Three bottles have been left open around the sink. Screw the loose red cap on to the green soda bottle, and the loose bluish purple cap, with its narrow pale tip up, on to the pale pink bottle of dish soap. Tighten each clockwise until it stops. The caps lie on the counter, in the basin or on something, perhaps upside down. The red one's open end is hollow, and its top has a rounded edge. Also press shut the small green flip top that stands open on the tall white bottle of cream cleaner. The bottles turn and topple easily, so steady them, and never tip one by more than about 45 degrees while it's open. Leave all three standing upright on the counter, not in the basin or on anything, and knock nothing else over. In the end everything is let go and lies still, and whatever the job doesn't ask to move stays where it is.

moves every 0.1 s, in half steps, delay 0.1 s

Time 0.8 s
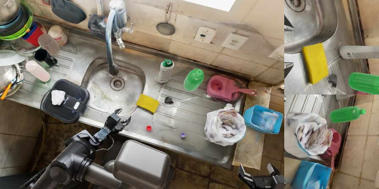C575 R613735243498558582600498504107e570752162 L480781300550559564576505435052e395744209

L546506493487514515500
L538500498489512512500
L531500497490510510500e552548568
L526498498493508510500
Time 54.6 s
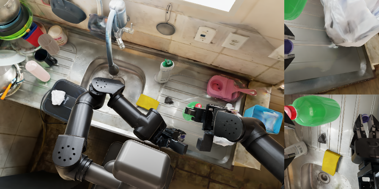C575 R553735296472588538406468506039e598642212 L553785271573568510474541413024e450726310

R479516488523474509500 L476490493520516475490
R478518487520474509500 L476486496520518475490
R478516487520472509500 L474484499520518475490
R480516486521474508500 L473486503519518477490
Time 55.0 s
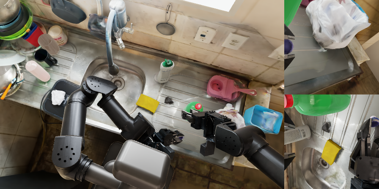C575 R549738294459579546409465480039e606650207 L550780270587549509475560424024e441724312

R480516486520476509500 L475486504518516478490
R479514485519476508500 L475486507518516478490
R482514485519476508500 L477484508518516478490
R482514485519478508500e525556478 L476486513517514480490
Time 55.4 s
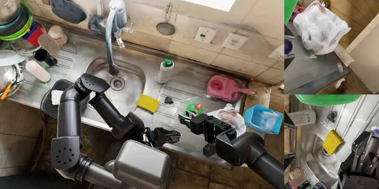C575 R544741292445568548418467453039e612661202 L545775270596529502479575437024e433719314

R483514486517480507500 L478486514517514480490
R480510486516478509500 L478486514517514480490
R483512486517478507500 L478486514517514480490
R487514484517480507500e515550482 L481486513515514482490
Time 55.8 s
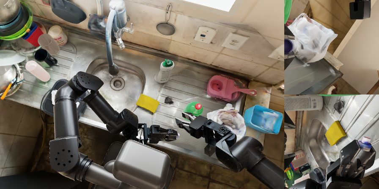C575 R542743289436560547427471438039e615669199 L542771271599514494485583447024e428715314

R485512482516480509500e513550482 L481486513517514483490
R484508484517480507500 L481484513517514480490
R489510485517480507500 L480484515515514482490
R490510483517480507500 L480486515515512482490
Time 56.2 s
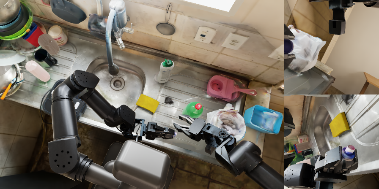C575 R539745286426551544440478423039e617677196 L538767272599500484493590458024e426712315

R491512481515482506500 L480484515517512480490
R492510480515482506500 L479486512515514482490
R494510481514482505500 L481486513514514483490
R495510482514484505500 L484486513513512485490
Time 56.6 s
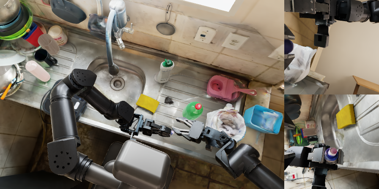C575 R536746282417542537454488412039e618682195 L533763274595487471504595469024e425710315

R495510482514484505500e502526494 L485486511513510485490
R495510479512486504500e502526494 L484486508513512485490
R495506482512486504500 L484488508512512486490
R495504482511486505500 L488488511512510486490
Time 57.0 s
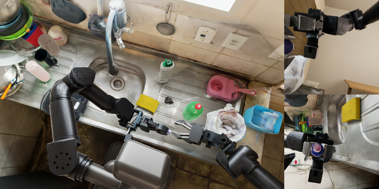C575 R535747278412536531466497406039e618686195 L530759276590479462513596476024e426708316

R498508486509488504500 L489490509510508490490
R499506492504494501500 L490492508509508491490
R500504497 L490492508509508491490
L491492506509508491490
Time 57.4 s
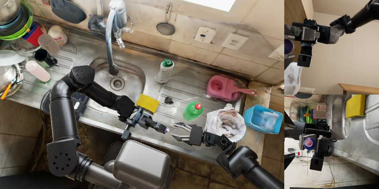C575 R535748276410534528470501405039e618687196 L528757277586475456518596480024e426707316

L491492506509506491490
L491494506507506493490
L494494505506506495490
L497496505503504495490
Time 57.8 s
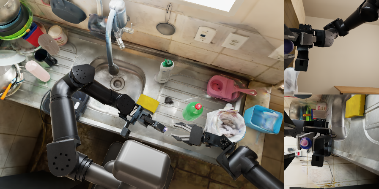C575 R535748276410534528470501405039e618687196 L526756277582472451523596484024e427706317

L495496504503504495490
L495496504505504496490
L495494504505504496490
L495494504503504495490
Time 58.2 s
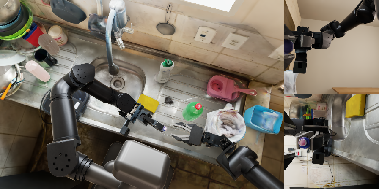C575 R535748276410534528470501405039e618687196 L525755278580471448526596486024e427705317

L496496502503502495490
L498498503504502498490
L498496503504502498490
L497496505503502495490
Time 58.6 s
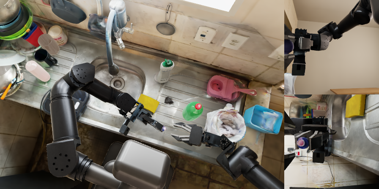C575 R535748276410534528470501405039e618687196 L524754278578470445528595487024e428704317

L495496504503504495490
L498498503
L498496503504502498490
L496496502503502495490
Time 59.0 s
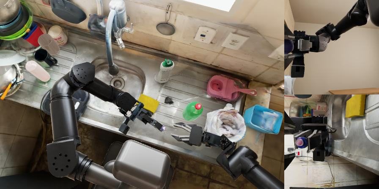C575 R535748276410534528470501405039e618687196 L523753278576469443530595488024e428704317

L498496503503502495490
L498498503504502498490
L498498503502504497490
L498498503
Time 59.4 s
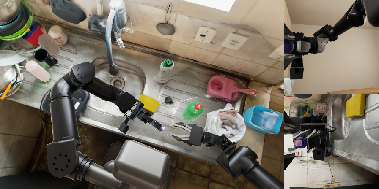C575 R535748276410534528470501405039e618687196 L522753278575468442532594489024e428704317

Le494504498
Le491504499
hold
hold
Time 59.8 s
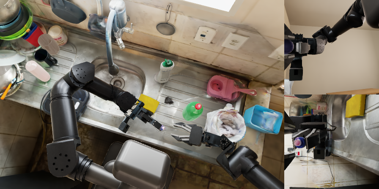C575 R535748276410534528470501405039e618686197 L522752279574467441533594489024e428704317

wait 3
R484508506e500494524
R445522515e498484577
R431528511e493484593
R458520497494496501500e495494553
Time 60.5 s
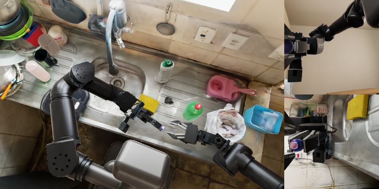C575 R528750279411534530469502405039e618685203 L522753279574467441533594489024e428704317

R486508495
hold
hold
hold
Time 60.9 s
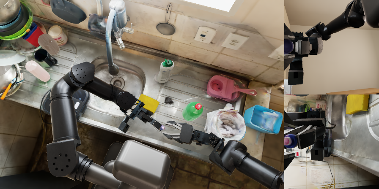C575 R525752279410534528470500405039e618684209 L522753279574467441533594489024e428705317

R500502500500500500462
R500500500500500500462
R502500501500500500475
R502500501500500500484
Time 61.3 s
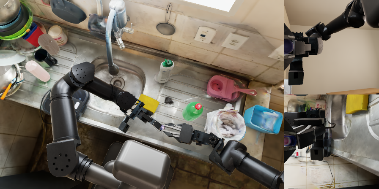C575 R525752278410534528470500405017e618684209 L522753279574467441533594489024e428705317

R500500500500500500484
R500500500500500500484
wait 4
L500500500500500500535
L500500500500500500535
L500500500500500500529
L500500500500500500510
